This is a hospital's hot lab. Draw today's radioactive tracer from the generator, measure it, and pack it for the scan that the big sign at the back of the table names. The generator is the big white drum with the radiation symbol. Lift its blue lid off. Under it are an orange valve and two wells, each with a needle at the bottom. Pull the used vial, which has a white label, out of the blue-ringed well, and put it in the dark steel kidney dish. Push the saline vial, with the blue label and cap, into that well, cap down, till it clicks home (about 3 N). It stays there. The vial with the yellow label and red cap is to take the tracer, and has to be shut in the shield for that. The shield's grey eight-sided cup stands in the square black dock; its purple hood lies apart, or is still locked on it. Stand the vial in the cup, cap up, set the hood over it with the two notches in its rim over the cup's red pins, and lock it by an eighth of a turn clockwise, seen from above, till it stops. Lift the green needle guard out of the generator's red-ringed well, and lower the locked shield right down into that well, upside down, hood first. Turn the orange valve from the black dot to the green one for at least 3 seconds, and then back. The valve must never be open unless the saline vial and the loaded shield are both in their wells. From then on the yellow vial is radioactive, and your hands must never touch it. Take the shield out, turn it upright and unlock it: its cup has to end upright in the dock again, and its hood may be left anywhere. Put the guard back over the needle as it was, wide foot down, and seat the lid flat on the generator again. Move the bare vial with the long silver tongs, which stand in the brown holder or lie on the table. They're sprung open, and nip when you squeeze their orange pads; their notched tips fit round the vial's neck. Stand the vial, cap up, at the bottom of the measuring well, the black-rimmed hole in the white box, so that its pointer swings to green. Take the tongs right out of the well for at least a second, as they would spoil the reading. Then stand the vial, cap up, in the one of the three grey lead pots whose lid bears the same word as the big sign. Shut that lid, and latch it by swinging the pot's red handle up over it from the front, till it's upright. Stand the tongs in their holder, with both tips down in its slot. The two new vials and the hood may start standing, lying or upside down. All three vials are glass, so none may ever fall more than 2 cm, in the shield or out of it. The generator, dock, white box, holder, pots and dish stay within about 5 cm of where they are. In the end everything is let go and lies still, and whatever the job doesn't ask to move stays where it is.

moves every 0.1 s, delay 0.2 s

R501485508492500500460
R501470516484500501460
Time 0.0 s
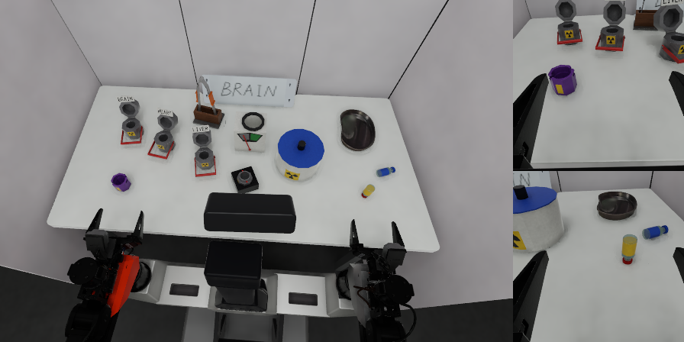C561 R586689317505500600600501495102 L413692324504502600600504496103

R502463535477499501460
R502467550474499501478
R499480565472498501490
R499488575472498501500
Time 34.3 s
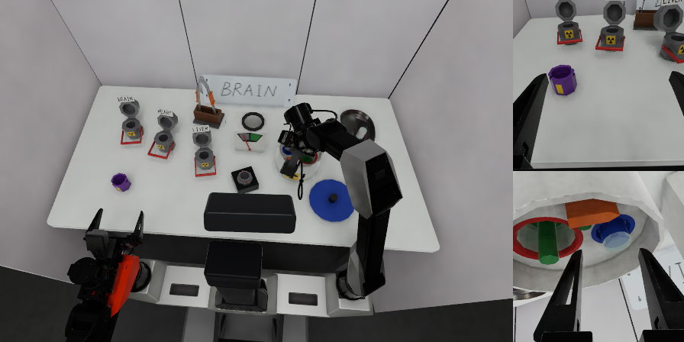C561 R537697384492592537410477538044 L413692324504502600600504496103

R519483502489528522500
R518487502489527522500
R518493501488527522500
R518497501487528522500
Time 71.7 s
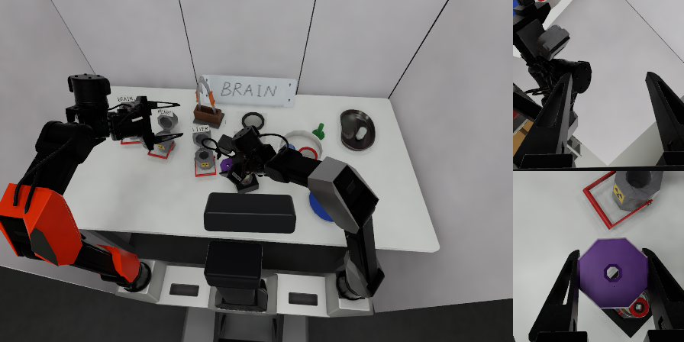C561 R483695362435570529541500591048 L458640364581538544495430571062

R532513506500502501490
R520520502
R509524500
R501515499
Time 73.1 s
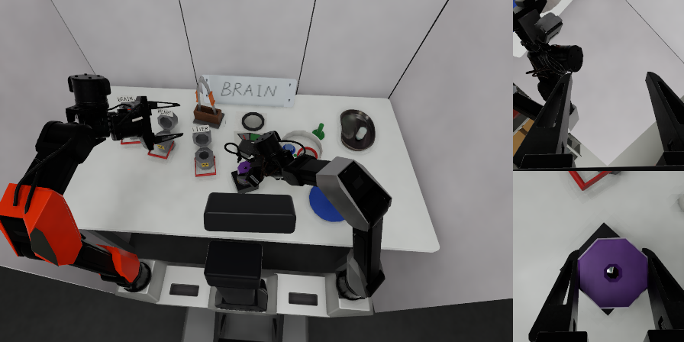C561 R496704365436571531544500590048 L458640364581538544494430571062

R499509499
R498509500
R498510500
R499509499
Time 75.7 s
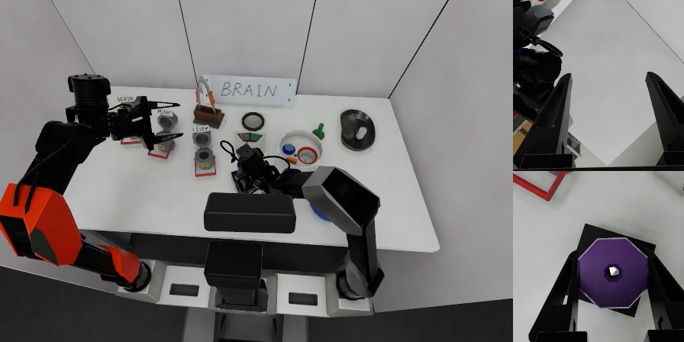C561 R496709365458571557581501559048 L458640364581538544494430571062

R500500499500524499490
R500500500500520499490
R499500500499511499490
hold
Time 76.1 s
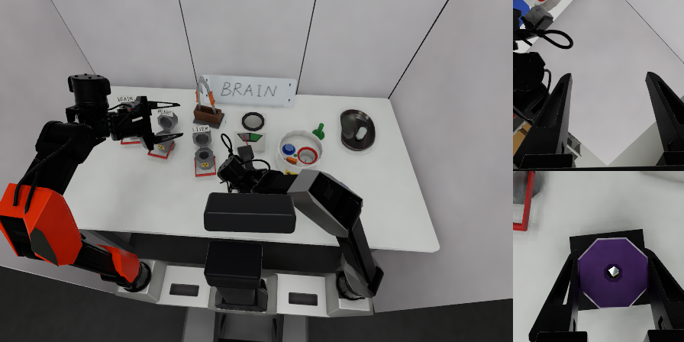C561 R496709365482570569597502523048 L458640364581538544494430571062

hold
hold
hold
R499500500500500500519 L500500500500500500511
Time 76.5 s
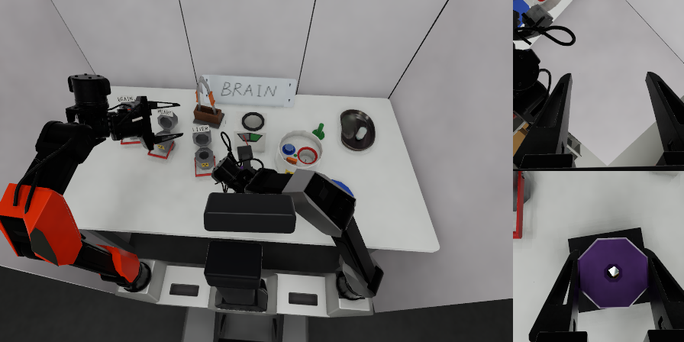C561 R497709365488571569599500517048 L458640364581538544494430571062

R500500500500500500519 L500500500500500500511
R499500500500500501515 L500500500500500500506
hold
R500498501
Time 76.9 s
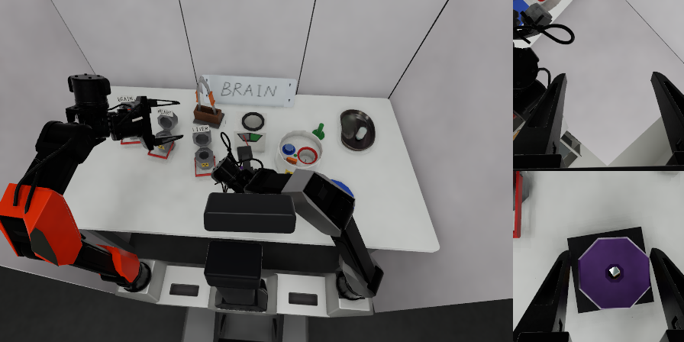C561 R497710365488571569599500517064 L458640364581538544494430571071

R500498501
hold
hold
hold
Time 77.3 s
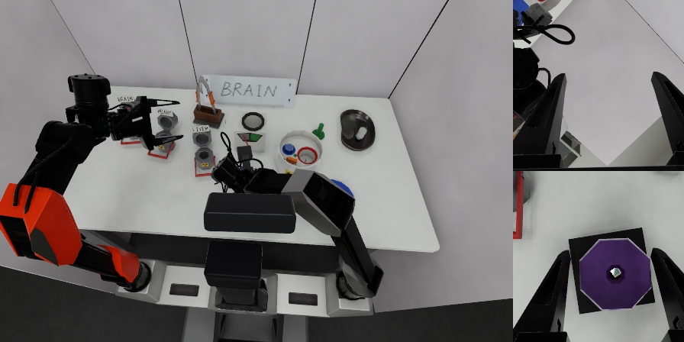C561 R496710365488571569599501517065 L458640364581538544494430571072

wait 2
R501490493
R503480486
R512465491 L509514508500499509500
R520453501500501501500 L518528516500498518500
R535452516500504503500 L532541516501501527500
R544455525500505503500 L539549516502502533500
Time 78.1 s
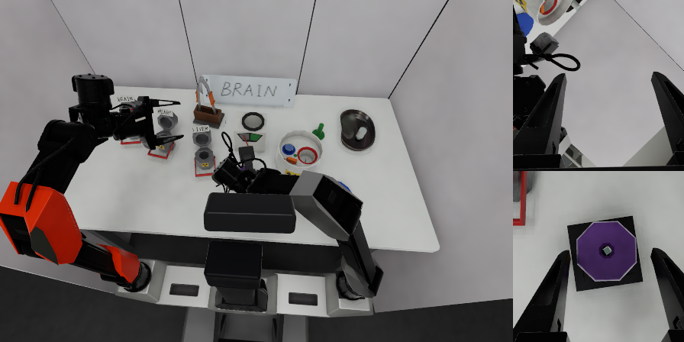C561 R499703361489573568599499517065 L458643367576545548498429571072

R553465527500506503500 L542546507504505535500
R556472526500506503500 L542542500507508535500
R561479521500507503500 L541538493509509534500
R564484517501507503500 L539537490510510534500
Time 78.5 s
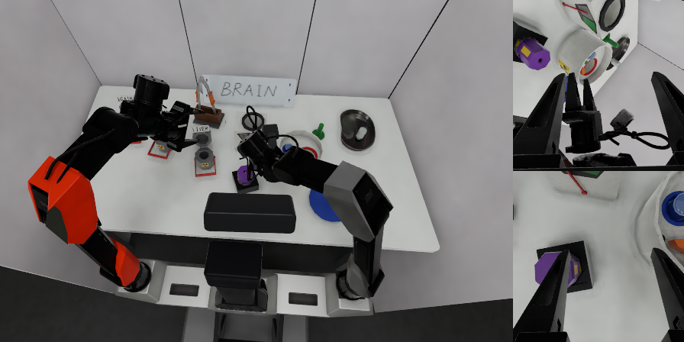C561 R516688370489573567599503513065 L469659373547570554530430565072

R565485512502506502500 L538538487510511534500
R567485508502506502500 L538540486510511535500
R559486503503506502500 L537543483511511535500
R552488500503506502500 L537546480511512535500
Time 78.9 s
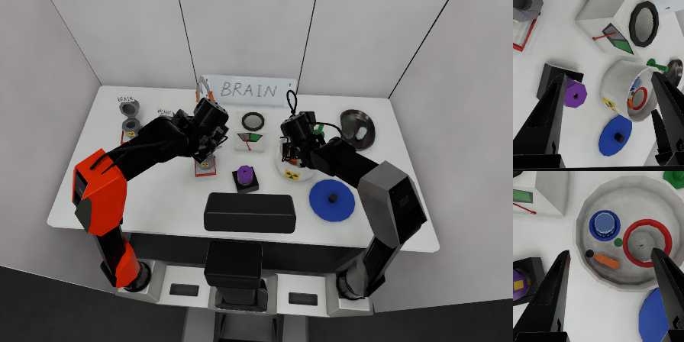C561 R539683376492573568600505507065 L480672371516575564566444550072

R530493498502504501500 L535551477511513535500
R513496499 L533555475511514535500
R502498500 L527554474510513531500
L521551475508511527500
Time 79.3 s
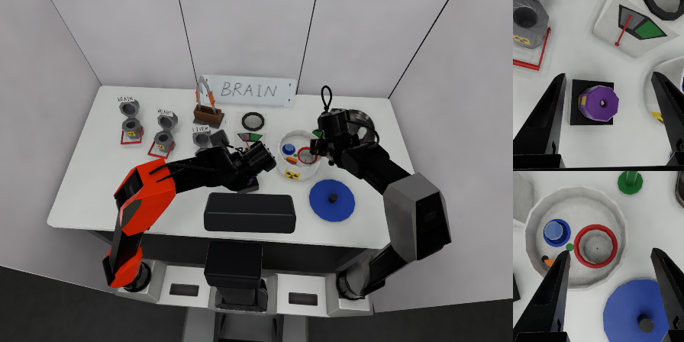C561 R556680376494571570600507501065 L491686365492562578591473531072

L512533484504507516500
L506516492500503506500
L502502498
L501498500
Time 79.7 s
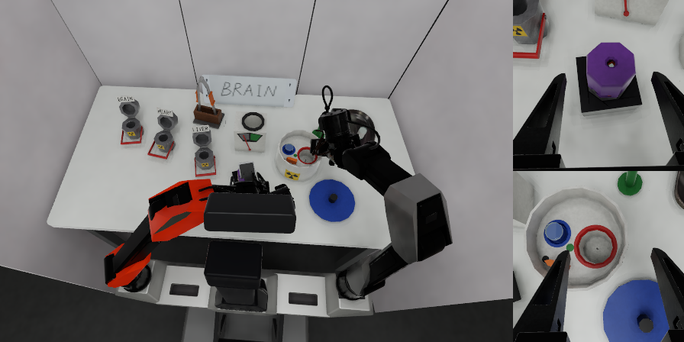C561 R556679376494571571600507501065 L497702357484551585598499519072

hold
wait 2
L499508512
L498517524
L494520525
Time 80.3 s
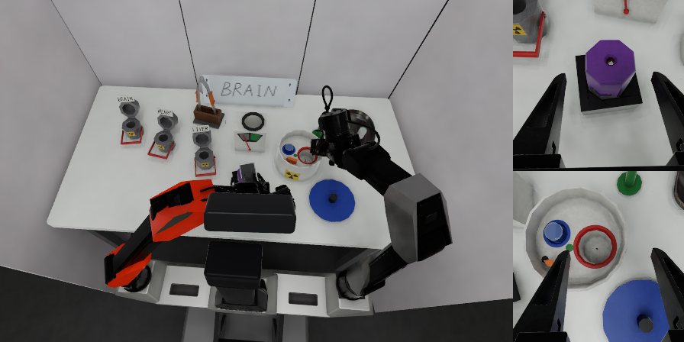C561 R556679376495571571600507501065 L498702358485551585598499518072

L493520519
L496513509
L497506503
L500502500
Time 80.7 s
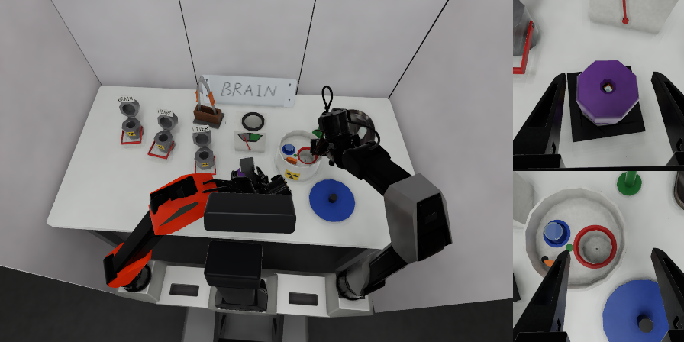C561 R556679376495571571600507501065 L497707366485550585598498518072

hold
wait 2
L500501500500500501460
L500501500500500501460
L499501500500500500460
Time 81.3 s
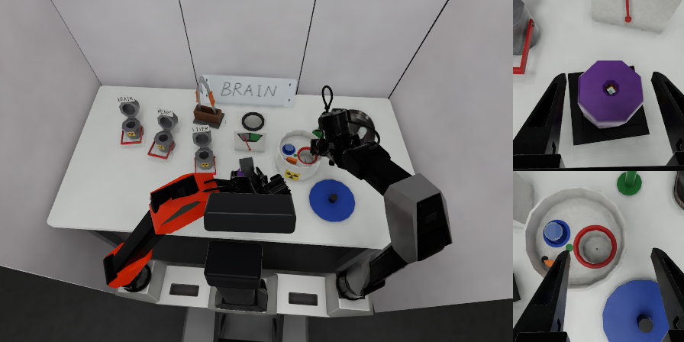C561 R556679376495571571600507501065 L497708366485550585598498519065

L500501500500500500460
L500500501500500500460
L500500501500500500460
R491502497494498509500 L500489500500500499490
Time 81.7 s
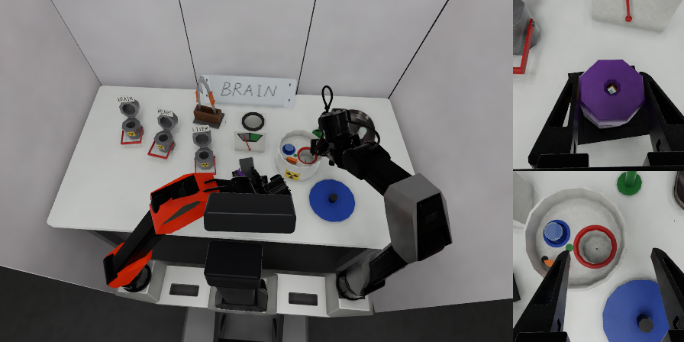C561 R556679376495571571600507501065 L497708366485550585598499519048

R483503494487497518500 L500478500501500498490
R479498491482498525500 L500470501
R477494489478499528500 L500462501502499497490
R478487487477500529500 L507457501505496485490
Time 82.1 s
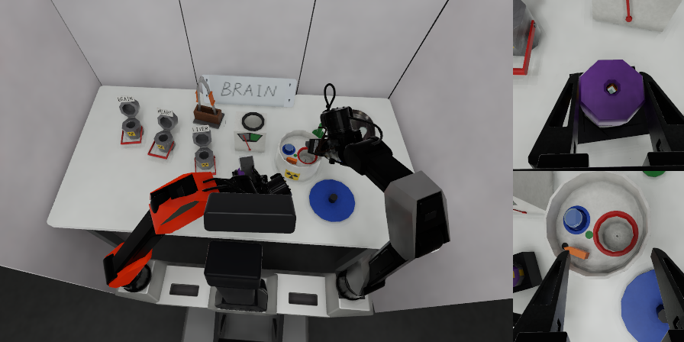C561 R550680373479576561597525503065 L497706366484551584598500518048

R480482486477501529500 L515456501508493473490
R482476485476502529500 L520462500508492465490
R484471485476502528500 L523470499508492462490
R488471488479503525500 L521479498507492462490
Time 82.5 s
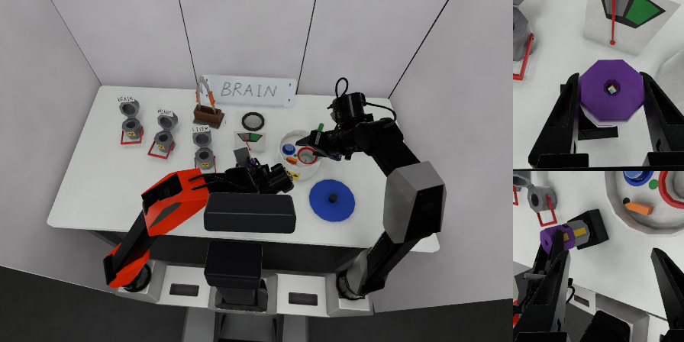C561 R540675366444576535578562489065 L500694367490550586594477525048

R492473491482503521500 L520485497506492462490
R497484496490501511500 L518489496505492462490
R500495501497501503500 L517490495505493462490
L514487494504494462490
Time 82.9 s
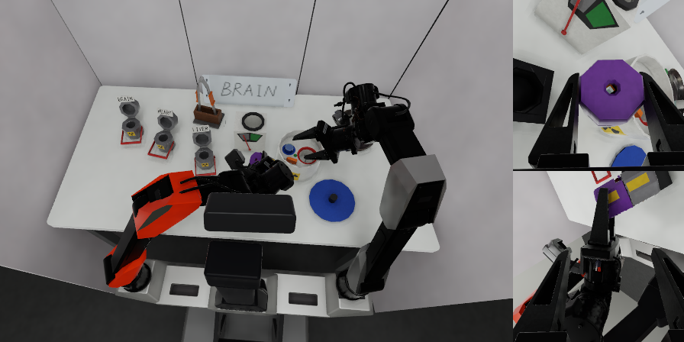C561 R535664360422561517554578468065 L508688367504545589565431532048

L512486493503495461490
L509482493503496461490
L507481492502496461490
L504479490501497460490
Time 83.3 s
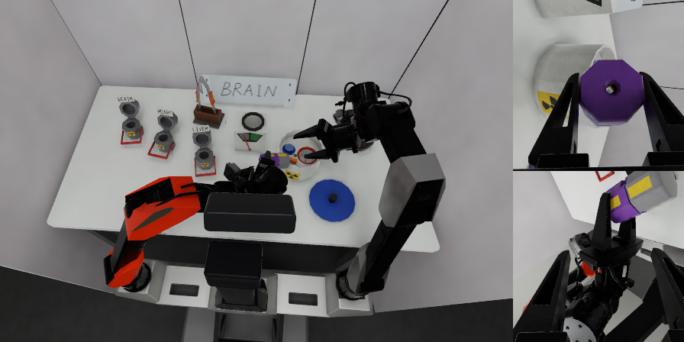C561 R535663360422560517553578466065 L514686365517537592517407534048

L502477489501498460490
L499478489500499465490
L497479490500499470490
L498484493500500483490
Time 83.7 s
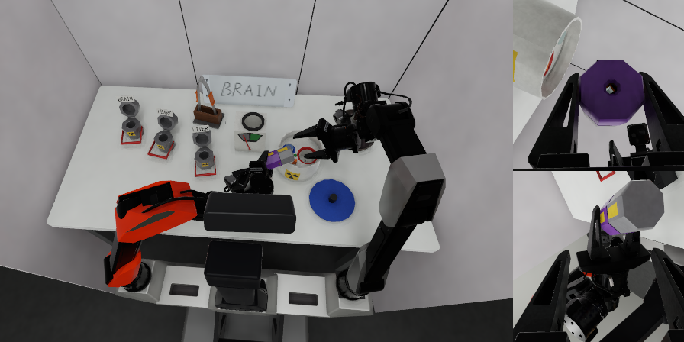C561 R535663361422560517552578466065 L515681362528525593466412534048

L499489496501501493490
L500491498501500496490
L500492498501500497490
L501492498
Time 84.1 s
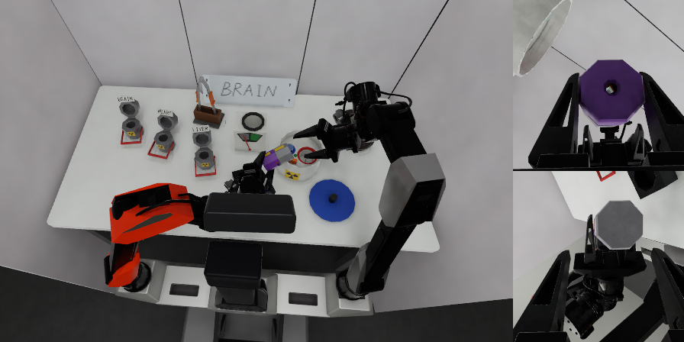C561 R535663361422560517552578466065 L515678361532520593451420534048

L501492498
L501493499
L501496499
L500498500
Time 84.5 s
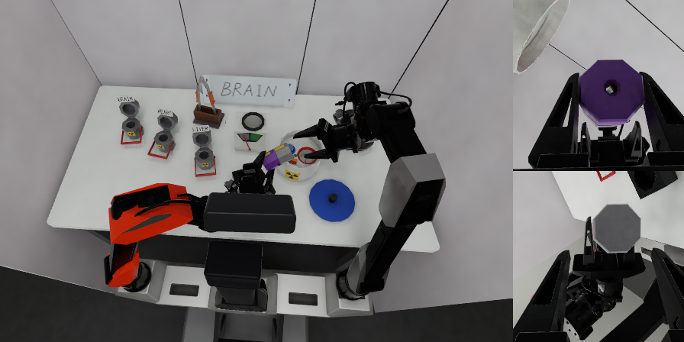C561 R535663361422560517552578466065 L515677360533519593450421534048

hold
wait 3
R493509501500499501500
R485517502499498501500
R479520500
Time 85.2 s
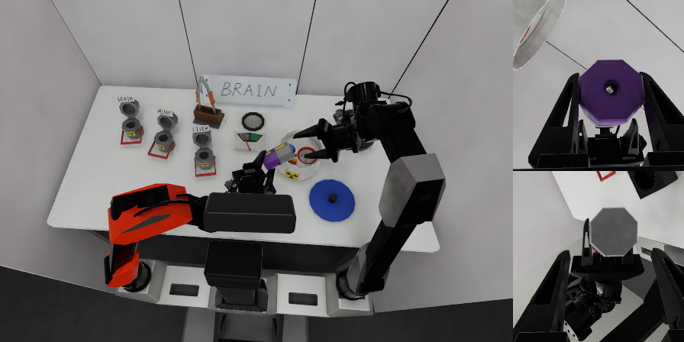C561 R535663361421559518552579466065 L515676360533518593449421534048

R477519500
R482516500
R487512500
R493507500
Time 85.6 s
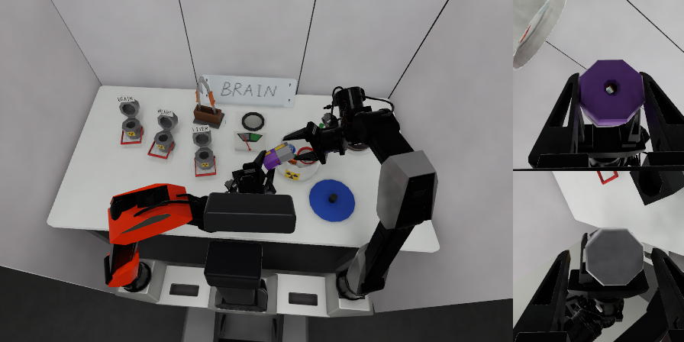C561 R528669362420558516551579466065 L515676360533518593449421534048

R497504499
R499502499
R499502499
hold
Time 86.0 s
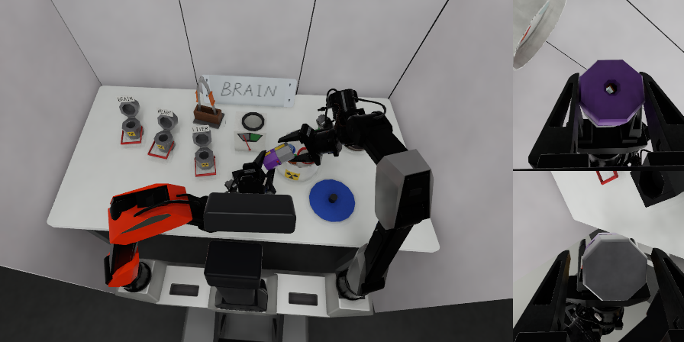C561 R526671363420558516551579466065 L515676360533518593449421534048

R499502499
hold
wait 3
R500500500500500500460
R500500500500500500460
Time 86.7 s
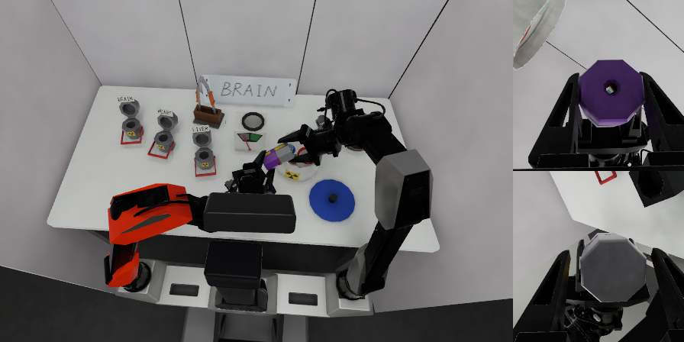C561 R525672362421559515552579466065 L515676360533518593449421534048

R500500500500500500460
R500500500500500500460
R500500500500500500460
R500500500500500500460
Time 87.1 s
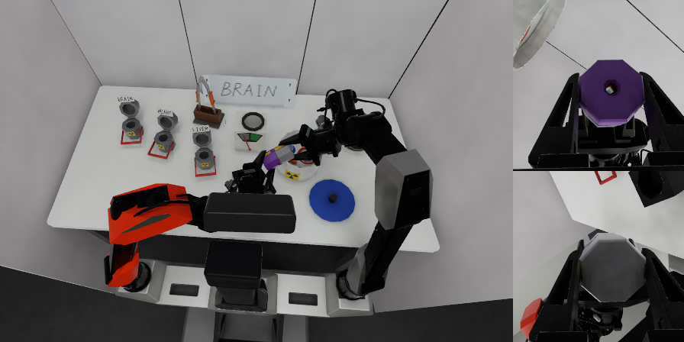C561 R525672362421559516552579466048 L515676360533518593449421534048

hold
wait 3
L500500500500500500515
L500500500500500500515
L500500500500500500513
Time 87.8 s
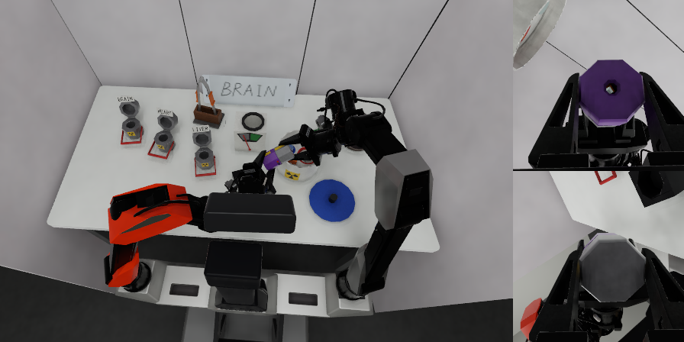C561 R525672362421559516552579466048 L515676360533518593449421534048

L500503500
L500503500
R500498500 L500503500
L501502500
